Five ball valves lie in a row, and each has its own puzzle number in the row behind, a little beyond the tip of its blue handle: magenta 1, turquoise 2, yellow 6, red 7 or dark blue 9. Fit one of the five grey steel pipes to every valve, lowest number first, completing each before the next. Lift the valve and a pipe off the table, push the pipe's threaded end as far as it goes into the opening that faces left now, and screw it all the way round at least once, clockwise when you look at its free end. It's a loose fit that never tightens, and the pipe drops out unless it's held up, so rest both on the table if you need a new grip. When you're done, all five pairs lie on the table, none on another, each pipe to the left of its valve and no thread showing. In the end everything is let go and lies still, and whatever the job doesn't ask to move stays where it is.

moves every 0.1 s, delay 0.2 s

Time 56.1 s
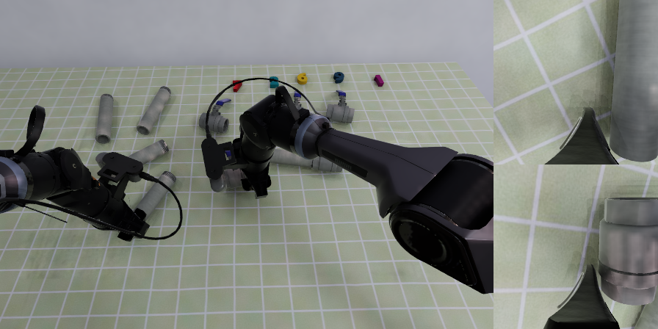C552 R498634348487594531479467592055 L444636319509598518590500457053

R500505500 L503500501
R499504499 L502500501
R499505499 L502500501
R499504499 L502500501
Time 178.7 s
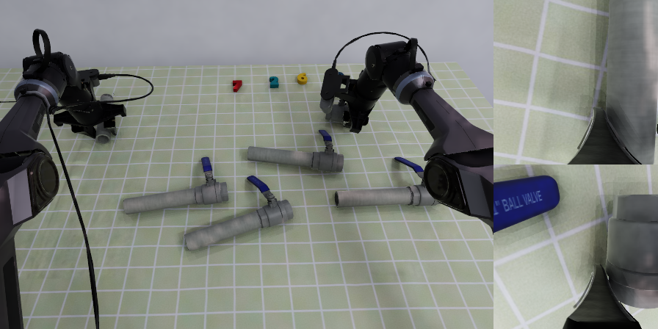C552 R561636391500593537525464590043 L414636382494596527598500520036

R500484497501500501489 L503474494500501499490
R500475495 L505460489500502499490
R499464489502499501490 L514449478499507497490
R498453486503497501490 L522441471500511495490
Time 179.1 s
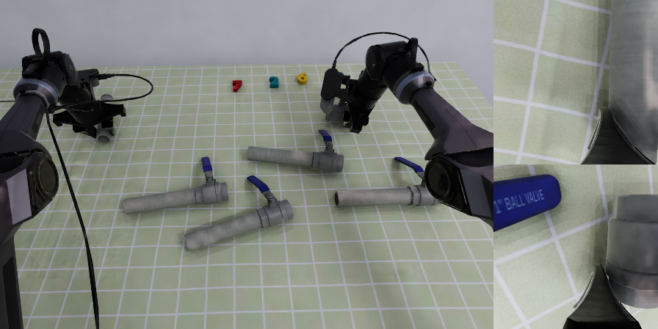C552 R561635390500593536525465590043 L414635381495597525598500520032

R495447479505494502490 L536443463501517492490
R493445476507491503490 L546447457501520490490
R490451466506488503490 L557457449500523488490
R488457458506487503490 L565463444500525486490
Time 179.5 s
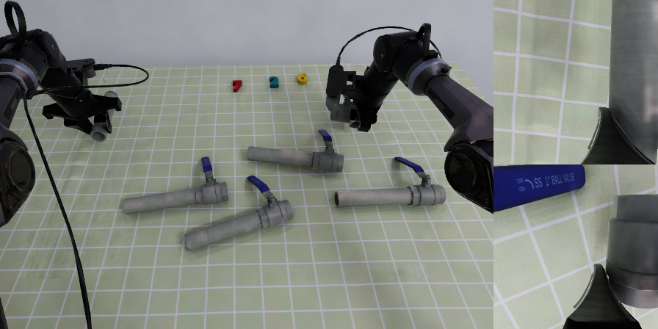C552 R561628383499594534520467592043 L421621370503598520600495508032

R487464449505487503490 L572471439499526484490
R486468443505486504490 L575476436499526483490
R486474438506487504490 L576482432498525482490
R486480435506487503490 L577486430498525481490
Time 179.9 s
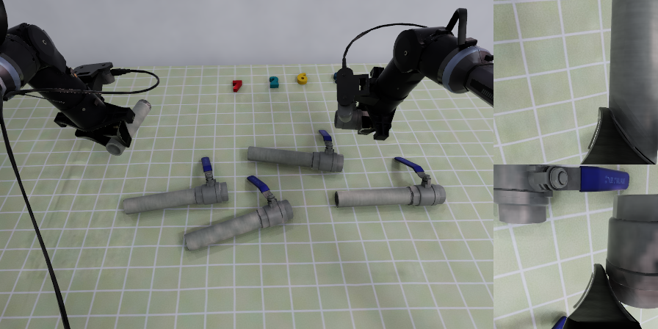C552 R559618367493594533507467594043 L441613350522597513597480483032

R487487434506488503490 L576490431499524481490
R487492434506488503490 L574493433499522480490
R489498434506489502490 L571497434500520480490
R490502435505490502490 L568500435500518481490
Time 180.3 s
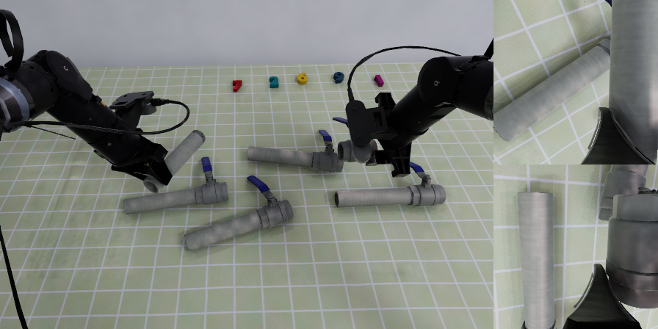C552 R556616343486593533492466594043 L465611327541591498583461460032

R492506437505490502490 L564503433499517482490
R493508439505490502490 L561505433497515483490
R495510446505491502490 L555508431496514485490
R496510452505492502490 L551510431495513487490
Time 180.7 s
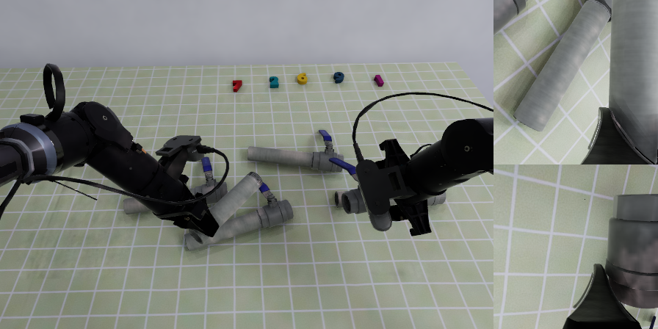C552 R554619319482593532479464591043 L486615304555582485566447447032

R495509463504495502490 L542510436495511489490
R494508470504496502490 L534510442495509491490
R491506481504498502490 L528509458496506493490
R489505489503500503490 L525508471497504495490
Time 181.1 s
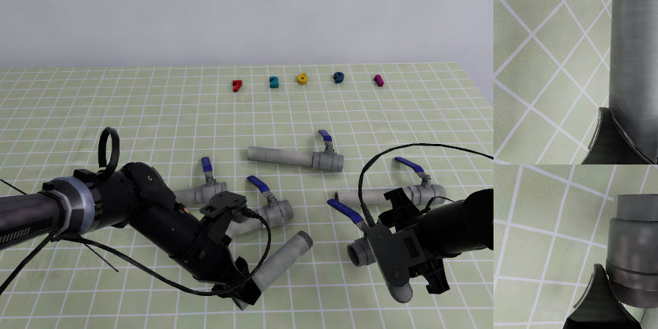C552 R553624301479593531468463587043 L501621282559575471552437442032

R490502496503502503490 L520505486498502496490
R491500500503502503490 L516503494499500497490
R494498502502502502490 L511499497499500496490
R497498502502502502490 L507496497499501496490
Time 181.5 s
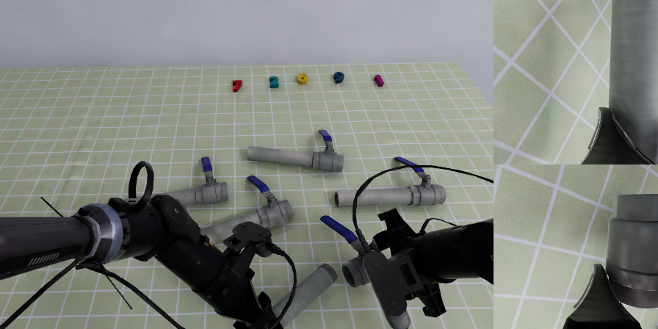C552 R550627296477592532466462586043 L508626273559574467549435441032

R499498502 L505494497499501496490
R499498502 L505493497499501496490
R499497503 L505492497499501496490
R499497503 L505492496499501496490
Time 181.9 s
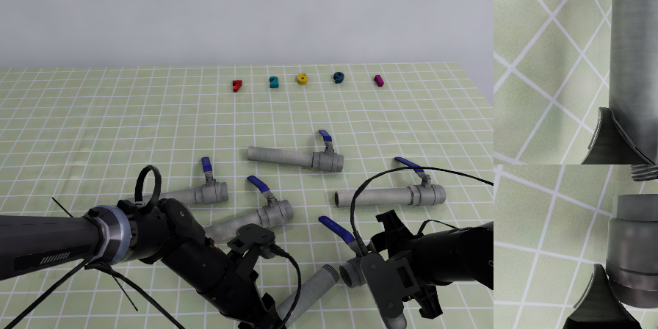C552 R549627296477592533466461586043 L509627273559574468549435441032

R499497502 L504493496499501497490
R499498502 L503494496499501498490
R499498501 L501496497
R499498501 L501497498
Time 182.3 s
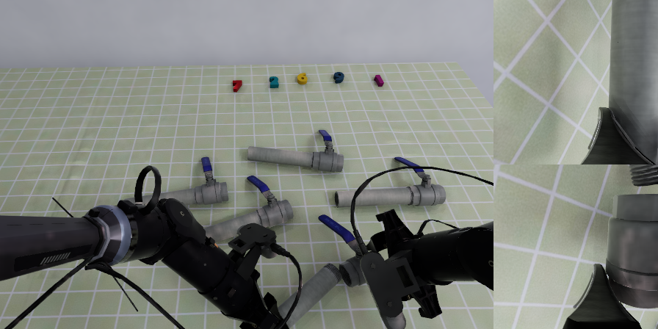C552 R549627297477591534467460586043 L510626273560573468548434442032

L500497500
hold
hold
hold
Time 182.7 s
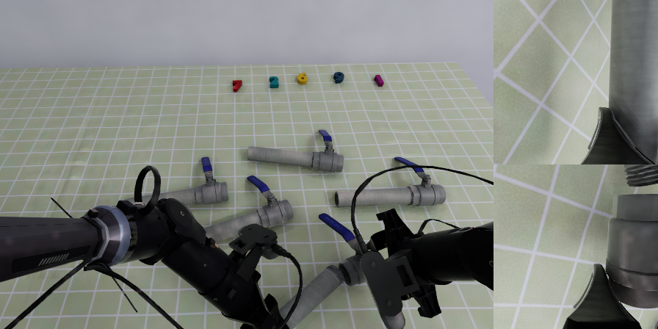C552 R549627297476591534468460586043 L510625272561572467547434442032

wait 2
L503499502
L507498503
L509498503
L508499502
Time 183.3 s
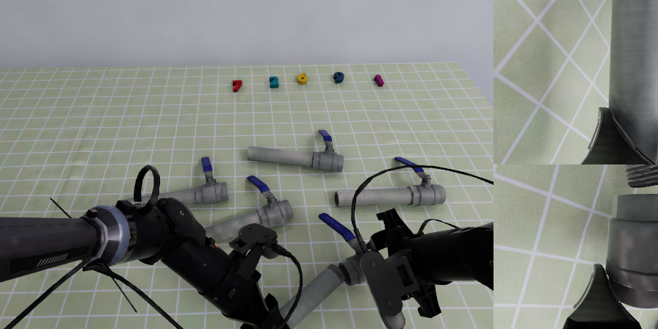C552 R549627297476591534468459586043 L511625273561572467547433442032

L507501500
L507501500
L507501498
L508502497
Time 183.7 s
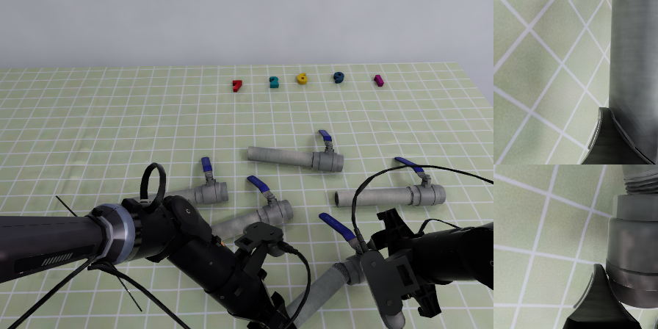C552 R549627297476591534469459586043 L513624272561572466547433443032

L508502496
L508501494
L505501496500504499490
L502500498500507499490
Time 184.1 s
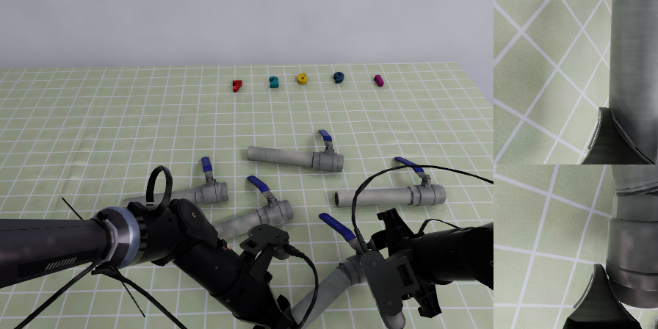C552 R549627297476591534468459586043 L514624272561572468548434442032

L499500504500514499490
L496500510501519499490
R499499501501501500490 L494500515501522498490
R499499502501501499490 L494500517501523497490
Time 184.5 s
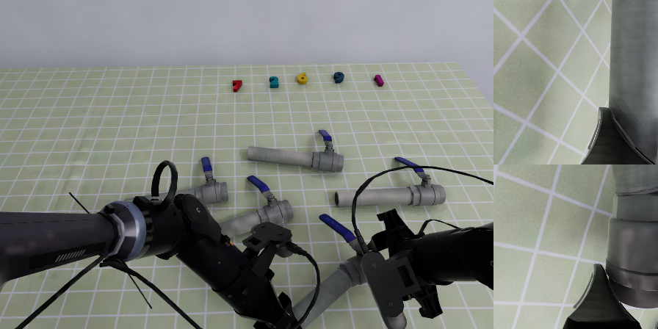C552 R550627297477591534468460586043 L514624273559572464545433440032

R499499502 L497500517501519497490
R498498502502501498490 L500500515501514497490
R498498502 L502500509500508497490
R498498502 L503500504501505497490
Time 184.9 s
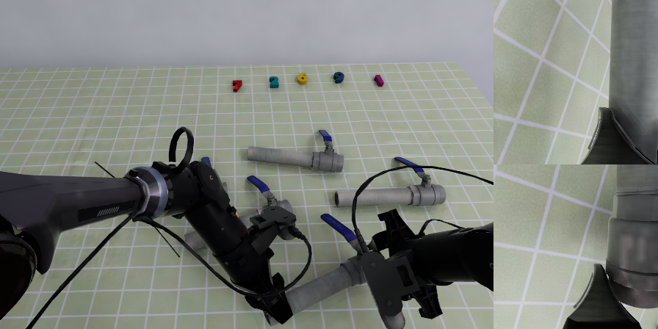C552 R550627297478591534469460586043 L512625279551572452531433433032

R498498502 L504499502501502498490
R498498502 L505499501
R499498502 L505499501
R499498502 L505499501
